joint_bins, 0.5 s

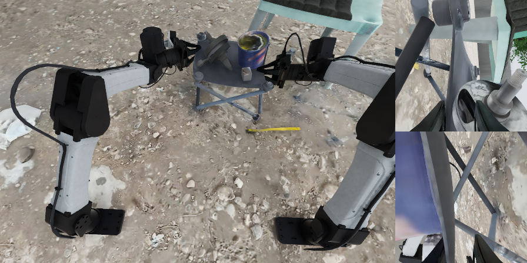R joints -4 131 100 -19 -72 42, 524 -215 160, 26 94 -23, -9 -22 -97, 21. L joints -18 143 112 22 38 -76, 610 32 179, 55 -82 -13, -4 -18 98, 26. Camera 54 5 573, 45 2 -90, 4 -100 0

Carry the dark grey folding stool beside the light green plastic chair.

109 112 115 116 111 115 54 146 111 108 136 148 126 68
